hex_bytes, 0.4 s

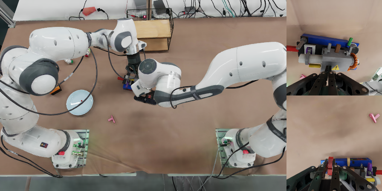R 23 881 310, 2 100 0, -97 2 26, 14. L -51 899 446, 14 88 -45, 99 -14 1, 0. Camera 1055, -2 94 33, 100 2 0

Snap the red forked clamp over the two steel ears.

7D38919377F58057ADFEB8007FB7FF800800800FF2
